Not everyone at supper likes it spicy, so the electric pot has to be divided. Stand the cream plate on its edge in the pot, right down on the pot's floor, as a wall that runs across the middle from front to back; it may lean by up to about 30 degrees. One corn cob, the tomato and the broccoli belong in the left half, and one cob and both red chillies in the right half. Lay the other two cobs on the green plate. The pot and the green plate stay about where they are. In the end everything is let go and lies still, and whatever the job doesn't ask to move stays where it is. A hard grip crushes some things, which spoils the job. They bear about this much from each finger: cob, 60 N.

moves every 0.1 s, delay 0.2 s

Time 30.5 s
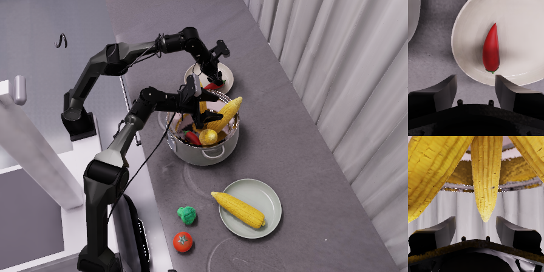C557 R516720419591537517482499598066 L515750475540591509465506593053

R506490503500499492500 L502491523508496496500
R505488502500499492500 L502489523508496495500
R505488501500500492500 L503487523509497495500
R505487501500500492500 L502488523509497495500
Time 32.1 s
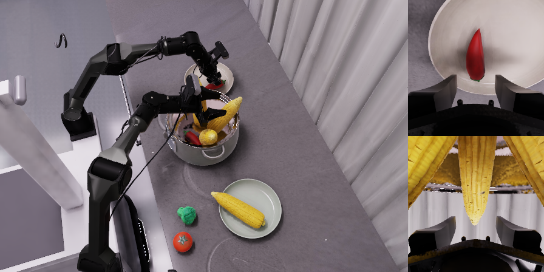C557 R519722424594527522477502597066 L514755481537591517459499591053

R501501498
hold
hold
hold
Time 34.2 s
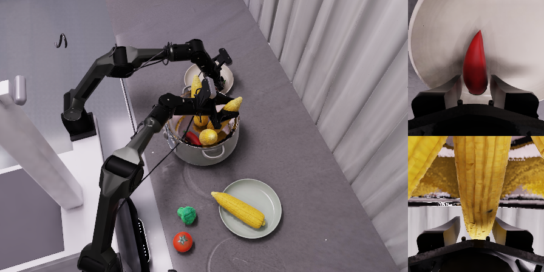C557 R530729425594529519479502598045 L517765482536591518460498592035

R499502505500498500463 L499505498498499501470
R499502504500499500463 L499505498498499501470
R501493504 L499498498
R504484504 L498492499
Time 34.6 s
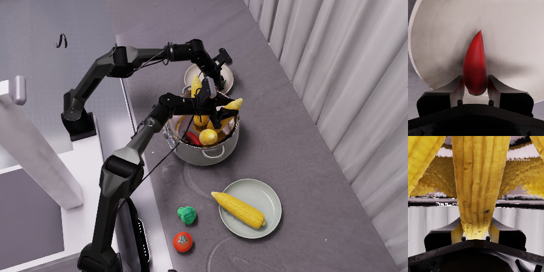C557 R530729426594529520479502598038 L518765482537591517459499591031

R506467498502499502490 L499479498500500500490
R509450491504500504490 L501466497501499498490
R516443476509502507490 L506456493502497494490
R521440466513503508490 L509452488503495490490
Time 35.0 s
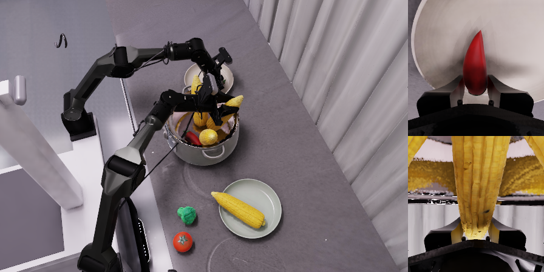C557 R531725428592534522477500597038 L518762482537592517458500591031

R515456473510502505490 L507465488502497492490
R507467485507500501490 L503475492503499495490
R499474496504498498490 L502481498503500497490
R495477504504496496490 L501484501503500497490
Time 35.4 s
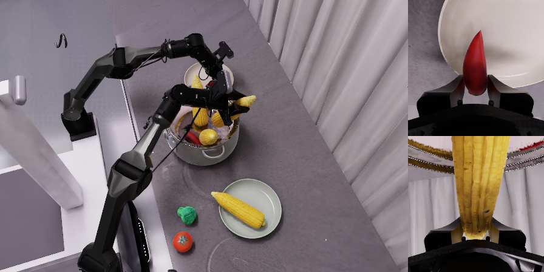C557 R537716419589541518484491598038 L520754479541589518454503589031

R495477505504496496490 L501484500503501497490
R495477505505496496490 L500487500503501498490
R496478504504496496490 L500488500
R496482504504497497490 L501491499
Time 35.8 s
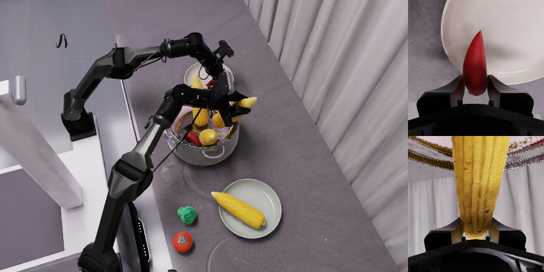C557 R538716418589542518485491598038 L520752479542589519454503589031

R498491503502498498490 L500495499
R499499502 L500498500
R500501501
R501502500
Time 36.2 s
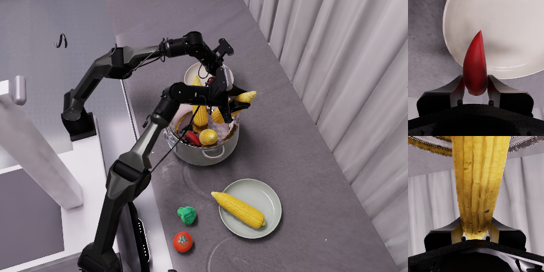C557 R537710419590538522481487597038 L521750479544588520454502589031

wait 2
R504499496502501501490 L503488494498498496490
R508497492504502503490 L507474487496495492490
R509497491505503503490 L508471485495495491490
R511496486507503504490 L507465481494494489490
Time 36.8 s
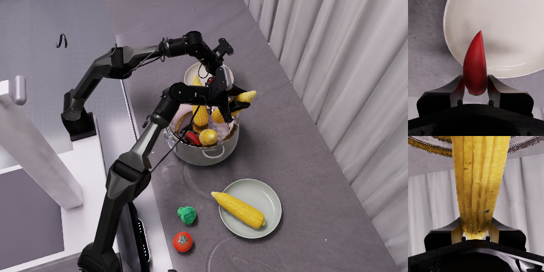C557 R537710419590538523481487597038 L521749478545587520454503589031

R513500483506504506490 L505463479493493488490
R514500482507504507490 L505461476492492487490
R510499486506503506490 L505471482494495490490
R510499485506502506490 L502472480494495490490
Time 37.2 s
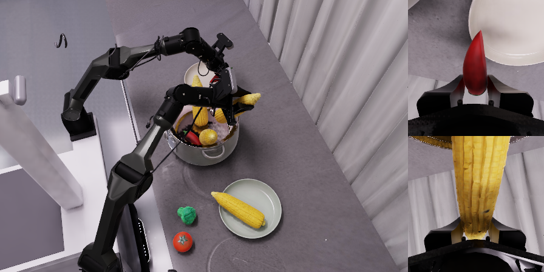C557 R540709416589540522485480597038 L523738473552583519449512585031

R510499483506502506490 L499471477493494490490
R512498481507502507490 L498468472492492489490
R509498486505502505490 L501476479494494492490
R509500485505502506490 L499480476493493493490
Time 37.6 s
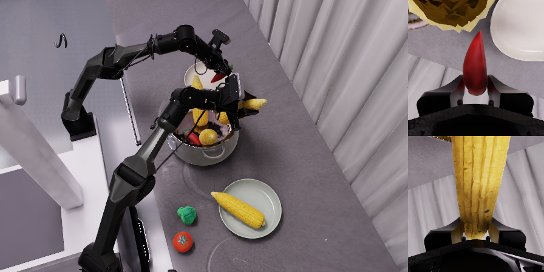C557 R543708410587544522490473596038 L522727464559578518444524579031

R509501483506502507490 L496482473492492493490
R511501480507502508490 L493480466490491492490
R508500484505501506490 L495486475493493494490
R510503481505502507490 L497493473491492495490
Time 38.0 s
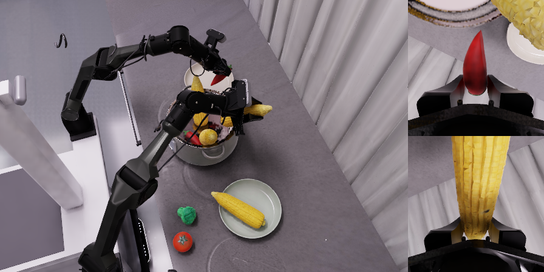C557 R547708404585548521496467594038 L520719455563576517440534572031

R511507478506502509490 L497499469489489496490
R510509480505502509490 L498503471489490496490
R511512476505503510490 L499512468488489498490
R511515474505503511490 L501521469486488500490
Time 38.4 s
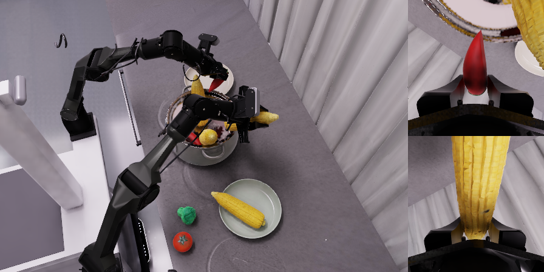C557 R550708397582553519502463593038 L518716445565575516435544562031

R508513481505502509490 L504520476489490500490
R508515481504502509490 L506527477489490502490
R508517481504502510490 L507534477489489503490
R507517483504501509490 L508537479490490504490
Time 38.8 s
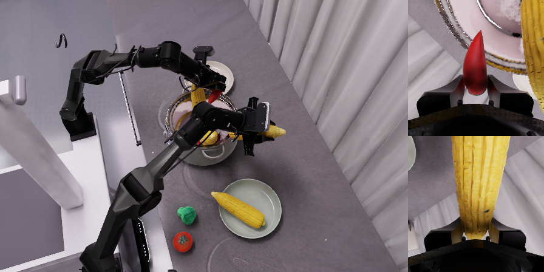C557 R554711388579559516511461591038 L516719436563577513428551547031

R507520481504502510490 L511546481491491506490
R508523480504502510490 L514550483492492508490
R507520484504501509490 L514546486493494507490
R507524481504502510490 L513545484495496506490
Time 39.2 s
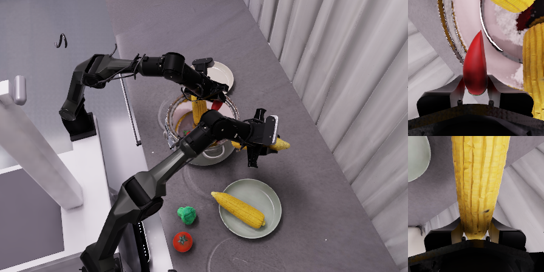C557 R556716379574566513518461590038 L517729430558581512421552534031

R508527479505503511490 L511542481496497504490
R508531476505504512490 L510538479497498502490
R508534474505504512490 L509537478
R507535475505503512490 L506533482
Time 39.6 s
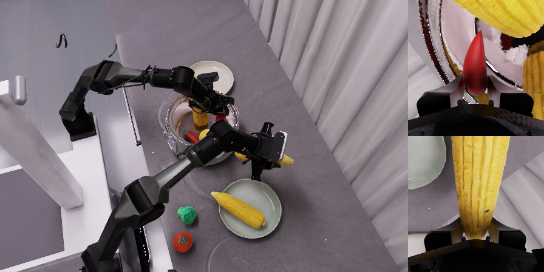C557 R559722372570571511526462589038 L520739425554584510418549528031

R507536477505503512490 L505529487
R507536479505503512490 L504521493
R506538481505503512490 L503515498
R505545484504503514490 L503512501502500501514
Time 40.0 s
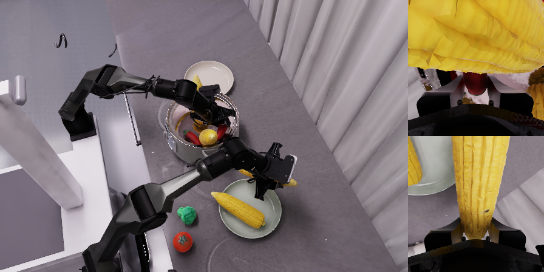C557 R562731359562579506536465586038 L521747419553584509417549527031

R503552486504503516490 L502512501502500501514
R501553492503502517490 L502512501502500501512
R498550496502502516490 L502512501
R496542502503501513490 L502502507
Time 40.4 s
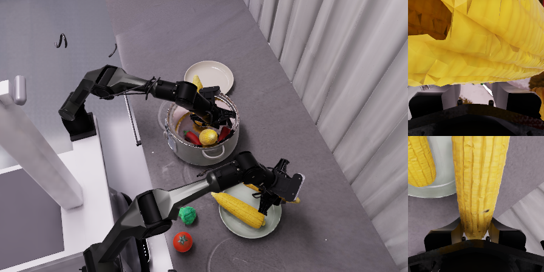C557 R564743351553585503544469584038 L521748419553584509417549527044

R495535507504500510490 L501492513
R495529508505500508490 L499481520
R495528508505500506490 L498472525
R496526508505500506490 L499461524501501497500
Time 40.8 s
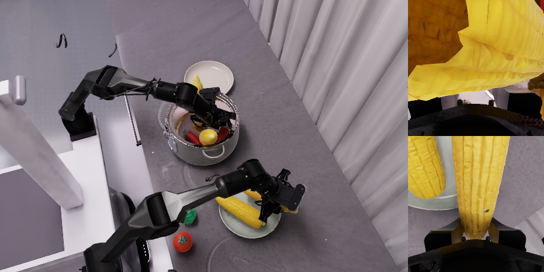C557 R564751350547588500547475584038 L521748420552585510417548529044

R496524508505501506490 L499452520501504493500
R496518507505501505490 L500457513501505492500
R495516507505501505490 L504455510502509491495
R495515507505501505490 L509453507503514489495
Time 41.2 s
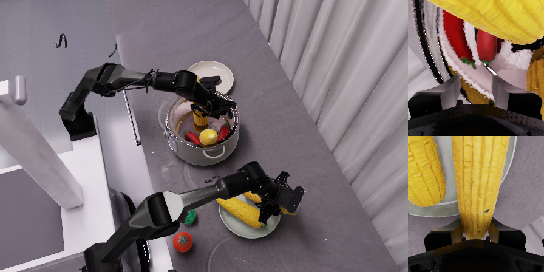C557 R564755350546589501547475585038 L521739425555583511419549532044

R495513507505501505490 L507463505502512492500
R495512507505501505514 L508468509503514492500
R495512507505500505514 L511469511503517491500
R495511506504500505511 L513471515504521490495
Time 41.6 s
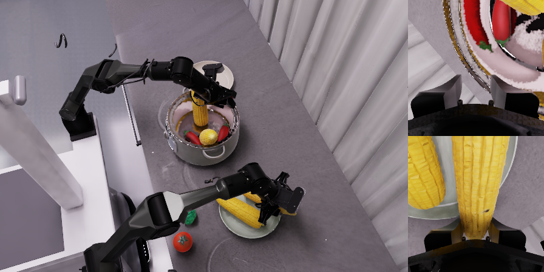C557 R564756350546589501547475584039 L524729428562578506428554543040

R496510503503500504500 L514471518505522488495
R495505501501500503500 L512478520505523488495
R494499500 L510480521504523488500
R492494500 L505484523504523489500
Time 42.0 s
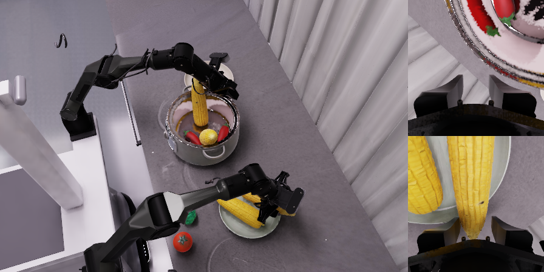C557 R564756351545589505548471583051 L528723435568573495445555563034

R491488500 L502486525504523489500
R489480500 L499489525504523488500
R489473501 L497490525504523488500
R481469499499496499500 L495492525504523488500
